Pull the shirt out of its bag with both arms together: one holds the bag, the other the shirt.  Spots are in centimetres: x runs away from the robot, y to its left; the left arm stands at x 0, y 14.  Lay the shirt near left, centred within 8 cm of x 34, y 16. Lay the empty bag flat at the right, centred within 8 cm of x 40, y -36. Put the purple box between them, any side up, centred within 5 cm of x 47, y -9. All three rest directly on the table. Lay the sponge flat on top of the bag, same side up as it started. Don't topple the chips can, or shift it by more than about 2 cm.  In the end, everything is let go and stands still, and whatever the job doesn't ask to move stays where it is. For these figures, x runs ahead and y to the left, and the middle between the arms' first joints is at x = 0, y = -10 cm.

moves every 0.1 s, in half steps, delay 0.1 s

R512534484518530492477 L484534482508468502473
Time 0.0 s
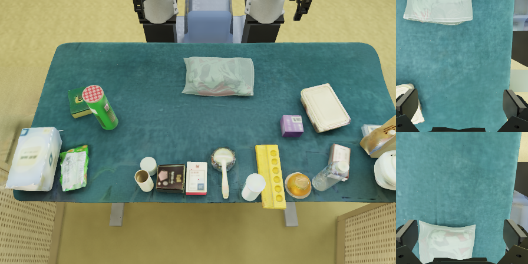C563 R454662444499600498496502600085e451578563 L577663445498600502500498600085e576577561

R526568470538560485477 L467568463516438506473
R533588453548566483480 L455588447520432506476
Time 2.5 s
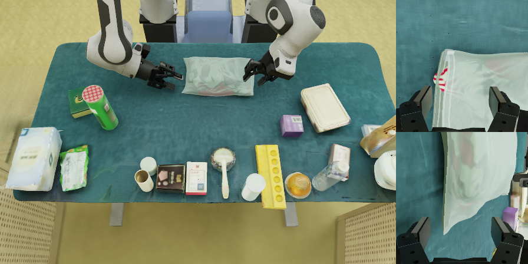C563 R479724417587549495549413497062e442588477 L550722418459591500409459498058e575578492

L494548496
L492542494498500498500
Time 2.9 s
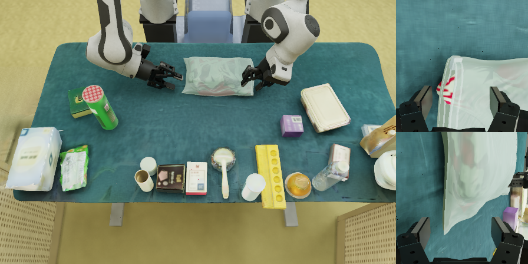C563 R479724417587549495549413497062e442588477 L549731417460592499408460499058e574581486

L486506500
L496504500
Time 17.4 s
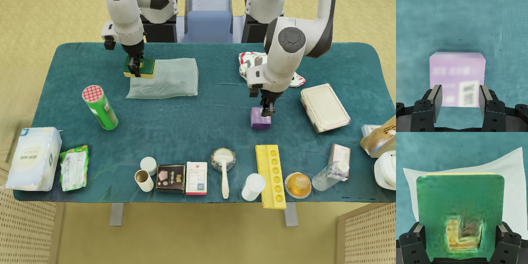C563 R449711427500600501498499600059e450571513 L558717383500600500502500600047e573586479

R520546510 L502496498500500500538
R494550498 L500502504500500500530
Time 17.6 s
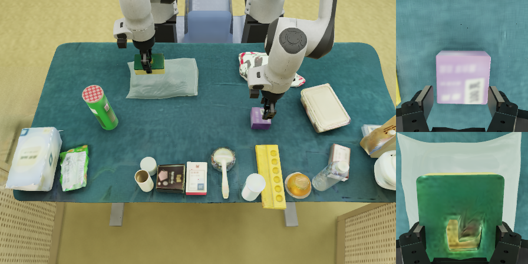C563 R452713429500600501496499600059e450571513 L558716382500600500502500600060e573587478

R502526494 L500500502500500500521
R504500494 L500500500500500500512
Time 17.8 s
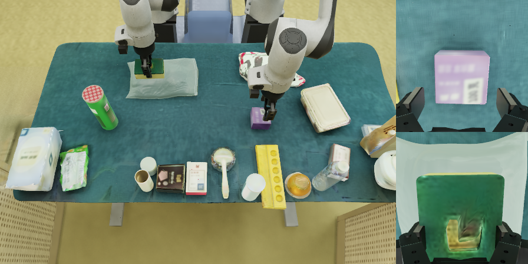C563 R452718429500600501496499600059e451572508 L558716382500600500502500600081e573587478

R502502498
R500504500500500500527
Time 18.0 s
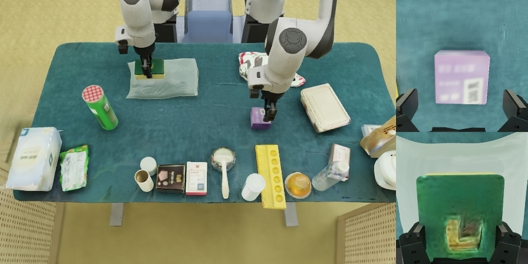C563 R452718429500600501496499600059e451572508 L558716382500600500502500600085e573587478

R500502500500500500527
R500502498500500500527
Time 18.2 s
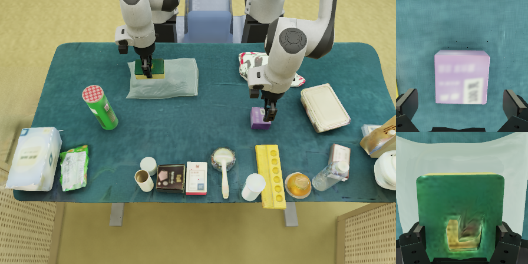C563 R452718429500600501496499600065e451572508 L558716383500600500502500600085e573587478

R500500498500500500520
R500500498500500500512
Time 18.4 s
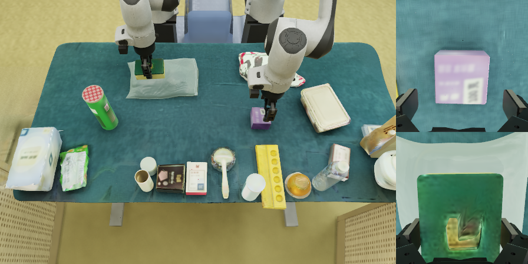C563 R452718429500600501496499600081e451572508 L558716383500600500502500600085e573587478

hold
hold
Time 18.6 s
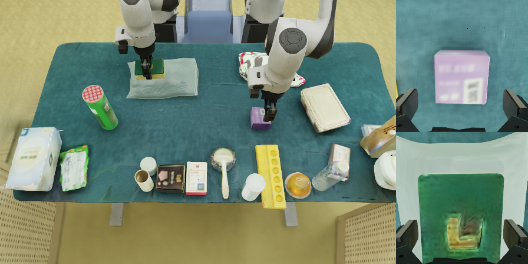C563 R452718429500600501496499600085e451572508 L558716383500600500502500600085e573587478

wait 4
R500474500 L496530502
R500446500 L494558502
